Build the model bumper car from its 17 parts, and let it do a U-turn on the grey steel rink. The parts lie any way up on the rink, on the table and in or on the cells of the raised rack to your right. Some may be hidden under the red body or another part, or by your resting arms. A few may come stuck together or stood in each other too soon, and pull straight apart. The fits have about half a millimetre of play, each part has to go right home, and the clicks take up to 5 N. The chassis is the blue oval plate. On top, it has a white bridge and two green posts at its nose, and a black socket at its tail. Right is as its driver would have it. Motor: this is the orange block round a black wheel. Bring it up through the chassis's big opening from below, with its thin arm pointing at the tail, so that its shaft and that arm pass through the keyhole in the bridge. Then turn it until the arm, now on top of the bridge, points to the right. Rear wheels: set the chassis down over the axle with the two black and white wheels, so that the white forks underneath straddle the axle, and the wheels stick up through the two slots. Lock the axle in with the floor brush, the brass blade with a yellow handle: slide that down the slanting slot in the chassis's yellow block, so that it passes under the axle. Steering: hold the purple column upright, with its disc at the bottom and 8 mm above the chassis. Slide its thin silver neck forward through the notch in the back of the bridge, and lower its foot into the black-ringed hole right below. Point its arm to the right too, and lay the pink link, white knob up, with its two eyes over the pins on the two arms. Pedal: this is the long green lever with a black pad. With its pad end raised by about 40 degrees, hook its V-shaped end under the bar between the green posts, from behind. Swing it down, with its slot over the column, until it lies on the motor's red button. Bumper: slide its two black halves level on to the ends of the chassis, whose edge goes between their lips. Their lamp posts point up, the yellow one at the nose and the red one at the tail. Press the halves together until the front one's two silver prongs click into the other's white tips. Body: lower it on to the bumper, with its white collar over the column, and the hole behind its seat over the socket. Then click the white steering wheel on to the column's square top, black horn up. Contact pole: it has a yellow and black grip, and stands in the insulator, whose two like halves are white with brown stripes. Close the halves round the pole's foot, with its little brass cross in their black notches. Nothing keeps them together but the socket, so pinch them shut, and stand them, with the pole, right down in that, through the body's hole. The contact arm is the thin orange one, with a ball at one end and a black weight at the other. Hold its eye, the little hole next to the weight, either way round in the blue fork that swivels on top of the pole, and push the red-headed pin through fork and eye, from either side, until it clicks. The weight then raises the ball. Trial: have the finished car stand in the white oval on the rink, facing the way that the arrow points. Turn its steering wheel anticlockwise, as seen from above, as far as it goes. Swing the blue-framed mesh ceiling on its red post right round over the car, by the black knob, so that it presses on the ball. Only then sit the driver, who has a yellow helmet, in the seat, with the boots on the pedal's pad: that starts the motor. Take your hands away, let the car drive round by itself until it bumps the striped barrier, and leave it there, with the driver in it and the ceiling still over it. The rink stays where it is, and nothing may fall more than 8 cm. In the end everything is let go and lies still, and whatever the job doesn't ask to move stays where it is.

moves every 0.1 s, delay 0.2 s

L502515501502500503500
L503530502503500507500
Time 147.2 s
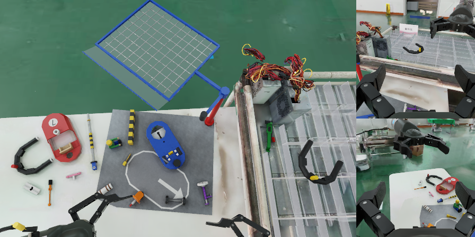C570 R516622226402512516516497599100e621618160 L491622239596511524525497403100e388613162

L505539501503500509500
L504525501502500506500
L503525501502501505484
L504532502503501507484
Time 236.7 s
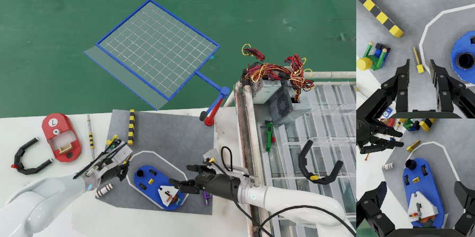C570 R508700270423558527563558551098e593617195 L459718285521591536574509433030e417597205

L498507503497483494500
L500507504499490496500
L502506504500497499500
L500507503
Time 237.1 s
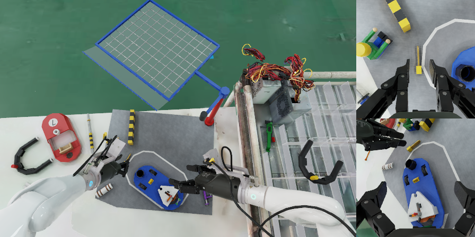C570 R508700270423558527563558551098e593617195 L459720286521591537587500451030e418599205

L502506504500498499500
L502506502
L502503502
L501500502
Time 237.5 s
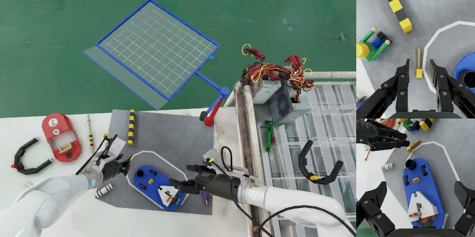C570 R508700270423558527563558551098e593617195 L459723287520591537588500453030e420601205

hold
hold
hold
L502509505499499500486
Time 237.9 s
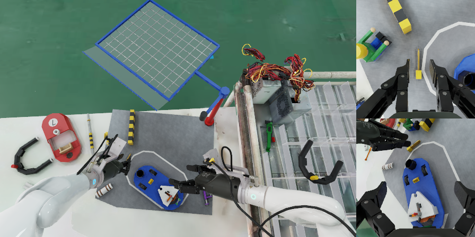C570 R508700270423558527563558551098e593617195 L459723288520591537588500453030e422602206

L504518508499499501486
L508521505499499500490
L508519505
L503512504
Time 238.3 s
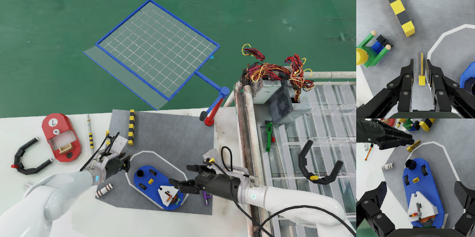C570 R508700270423558527563558551098e593617195 L460728290519591537588500453017e427605206

L504507501
L503505501
L502504501
L502503499499500500484
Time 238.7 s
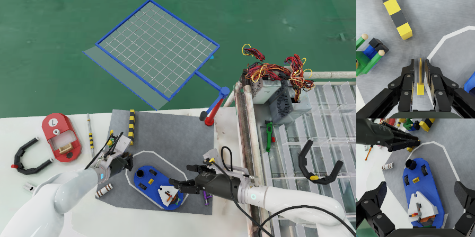C570 R508700270423558527563558551098e593617195 L461732292519591537589500454016e433609207

L501503497499500500484
L503503496499500500492
L503502496
L501502497
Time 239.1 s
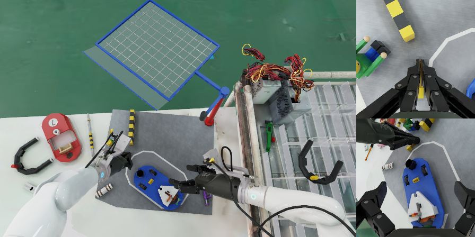C570 R508700270423558527563558551098e593617195 L461732293519591537589500455002e435610207

L500502497
L499497497
L499491497
L497479500
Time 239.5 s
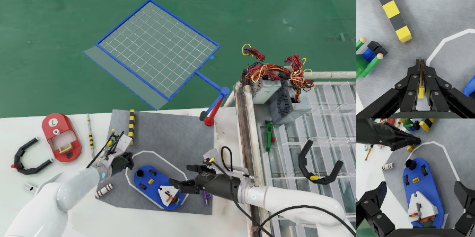C570 R508700270423558527563558551098e593617195 L462732292519591537589499455002e434609207

L495471502
L495481502
L495494500
L497501498
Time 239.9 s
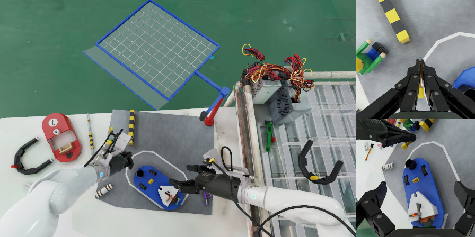C570 R508700270423558527563558551098e593617195 L462723292520591537589499454002e429604208

L498501499
L498500500
L498500500
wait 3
L499493500502508504514
L499486500504514507500
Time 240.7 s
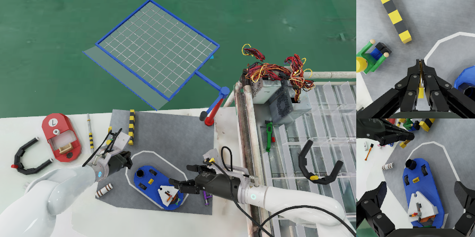C570 R508700270423558527563558551098e593617195 L461724292519591537589500454002e427602208

L499482502505516508500
L497483502505516508495
L498484502504516508495
L499485502504516508500
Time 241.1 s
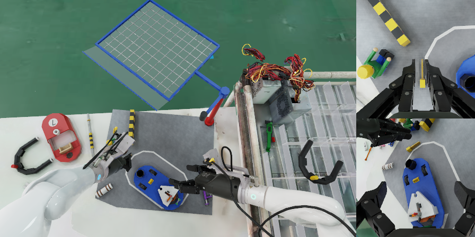C570 R508700270423558527563558551098e593617195 L462718292518591538576512436012e425598208

L500486502504516508500
L499487501504516509500
L498487501504515509507
L499487501504516509507
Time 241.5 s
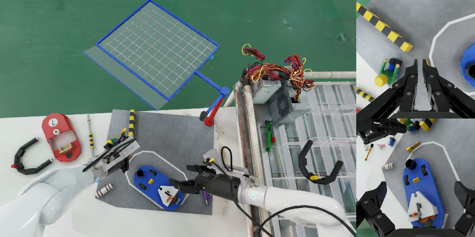C570 R508700270423558527563558551098e593617195 L461712293516591539557524421008e423594208

L498488501504516509509
L499488502504515508506
L499489502504515508507
L499490502504515509505
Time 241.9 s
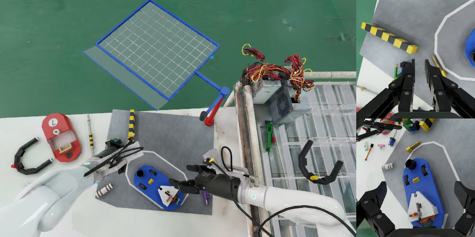C570 R508700270423558527563558551098e593617195 L462707293514590541534535413018e421589209

L499491502504516509507
L500492502503516509505
L499493502503515509507
L501494501503515509505e499500500
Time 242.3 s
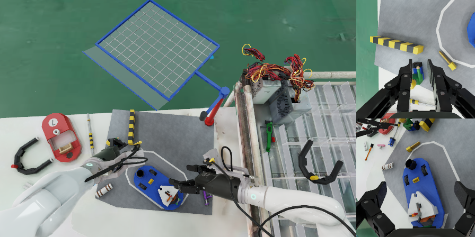C570 R508700270423558527563558551098e593617195 L461704294512589543508542410025e421587209

L502496501503516509507e500502500
L501497501503515509505
L500499500503515510507
L501499501503516510505
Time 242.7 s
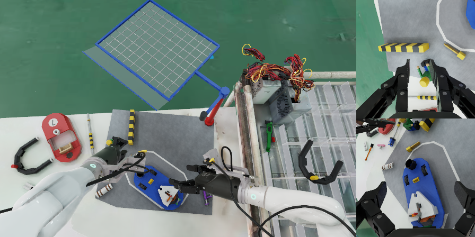C570 R508700270423558527563558551098e593617195 L461702295510589545482546413033e421586209

L503500501503516509506
L503501502503515509500
L503503502503515509500
L503504502503516509500
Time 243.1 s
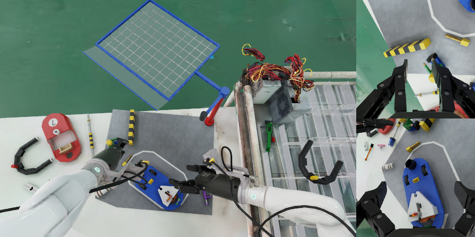C570 R508700270423558527563558551098e593617195 L461702295508588547457545422039e422585209

L502507501502516510500
L502509499502515510500
L503512500502514509500e503512500
L502513500502513508500e502514499
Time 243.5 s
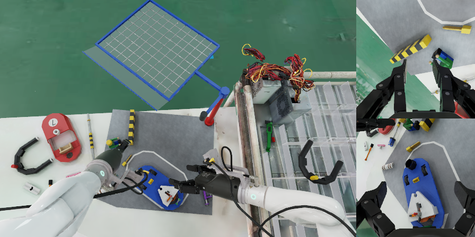C570 R508700270423558527563558551098e593617195 L461704296506587549434540436040e423586210

L502511499501509506500
L501507502501505503500
L502506503501502501500
L501507503500501501500
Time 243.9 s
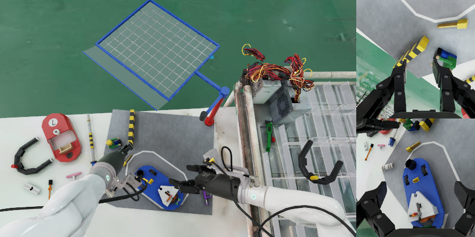C570 R508700270423558527563558551098e593617195 L461708296505587550423535447040e425590210

L502507503500502501500
L503507503
L502507500
L502503499
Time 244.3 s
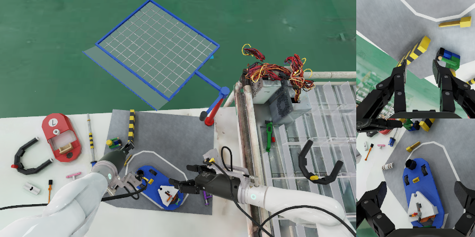C570 R508700270423558527563558551098e593617195 L461711298505586550421534449040e426591210

L502501499
Le499505499
hold
hold
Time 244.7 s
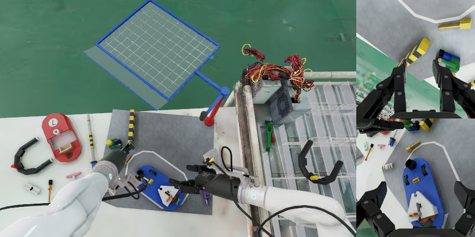C570 R508700270423558527563558551098e593617195 L462711298505586550421534449040e426592210

hold
hold
hold
hold
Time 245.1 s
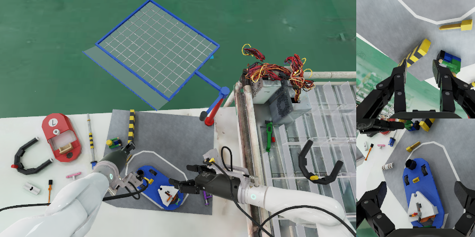C570 R508700270423558527563558551098e593617195 L462711298505586550421534449040e426594210

hold
L499501498499494496500
L499503497499488491500
L498504496498486489500
L498504495498486489500
L499502496498485488500
L500503496498486489500
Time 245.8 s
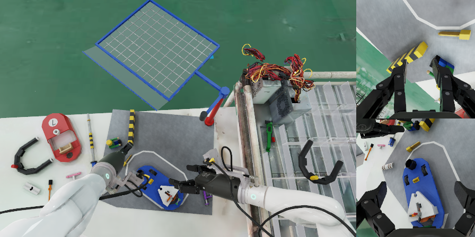C570 R508700270423558527563558551098e593617195 L461713296508587549438543434040e423595208

L500503496497485488496
L501503496497485488500
L498502496497484489500
L498503496497485489500
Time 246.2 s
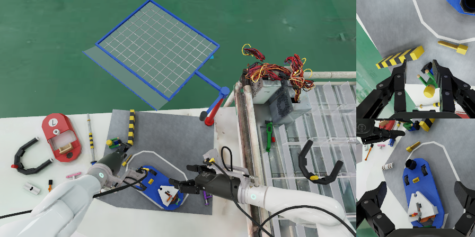C570 R508700270423558527563558551098e593617195 L461714294512587547461548421037e420597206

L499503496497485489500e492510492
L498503496497484489500e492510492
L497503496497485489495
L497503496496486489495
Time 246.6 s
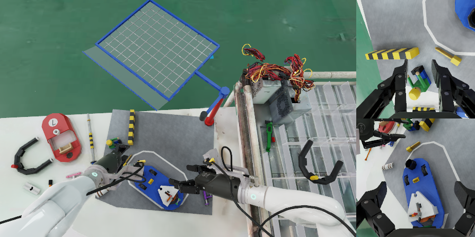C570 R508700270423558527563558551098e593617195 L460715293515587546488548413036e417600204

L498503496496485489495
L499502497496484489500
L499504495496485489500
L499503496496484489500
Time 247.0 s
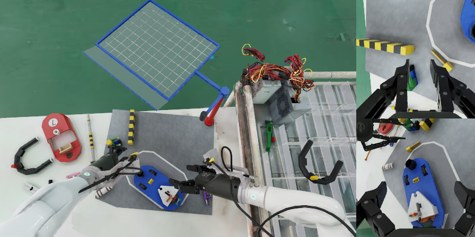C570 R508700270423558527563558551098e593617195 L459716291519587545514543411031e414602202

L497503496496484490500
L499502497496485490500
L499503496495485489500
L498503496495485489500
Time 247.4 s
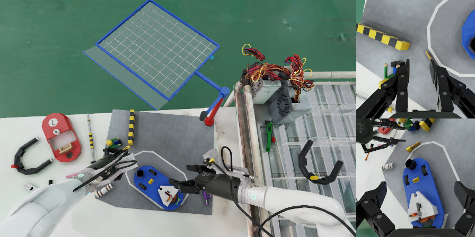C570 R508700270423558527563558551098e593617195 L459718289522587544539533414031e413604200

L498503496495485489495
L498503496495485490495
L498503496494484490500
L498503496494484490500
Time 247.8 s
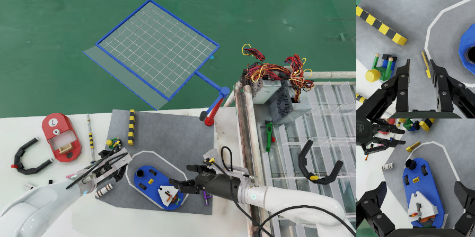C570 R508700270423558527563558551098e593617195 L458719287526587542561520423027e411606198

L498504496494484490500
L498504496494485490500
L500505499497491493500
L501506501499496497500
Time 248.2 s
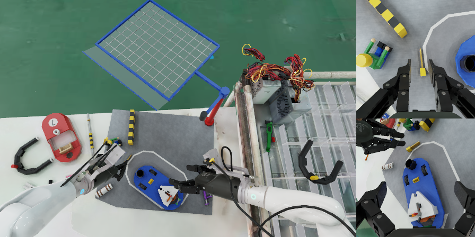C570 R508700270423558527563558551098e593617195 L458720286529587541578504438026e411607197

L503507502499497498500
L505506504499498498500
L505504504
L504502502
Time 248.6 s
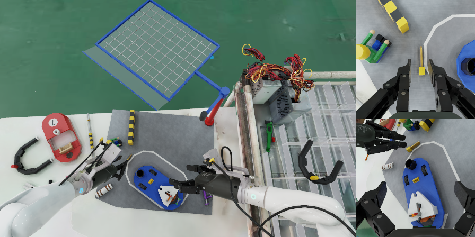C570 R508700270423558527563558551098e593617195 L457723286529587541581501441026e412609197

L504501500
L502500499
L502500500
hold
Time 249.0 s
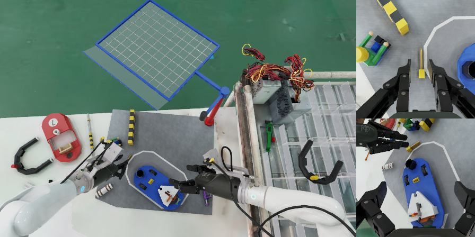C570 R508700270423558527563558551098e593617195 L458724287529587541581500441026e414610197

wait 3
L506508504499498499490
L510516507497498499490
L513519507497499499493
L512517507
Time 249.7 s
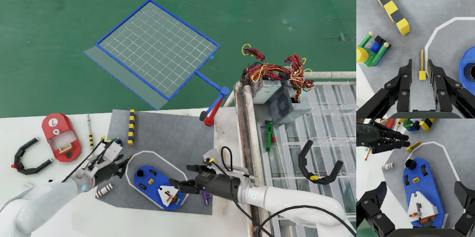C570 R508700270423558527563558551098e593617195 L458727288529587540582499442019e418611199

L508511504
L505506501
L503503502
L502504502
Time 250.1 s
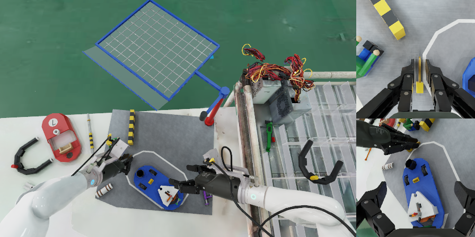C570 R508700270423558527563558551098e593617195 L462732290529587539582498443017e427614202

L503503500500500499483
L502502498499500499483
L501502497499500500491
L501502497e497500499
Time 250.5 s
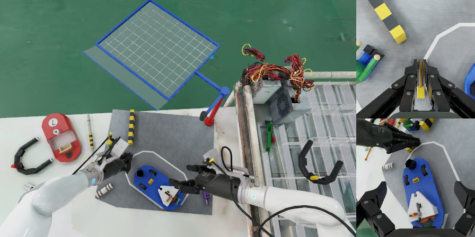C570 R508700270423558527563558551098e593617195 L462732291530587539582497443002e429615203

L500502497
L497502498
L497496498
L498491498
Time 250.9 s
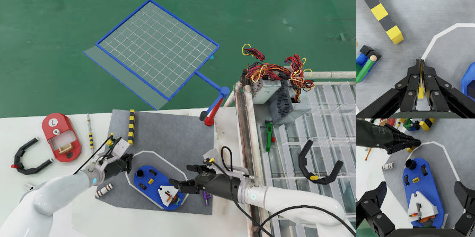C570 R508700270423558527563558551098e593617195 L463732291530587539582497443002e429614203

L496480501
L495471503
L495480503
L495494501
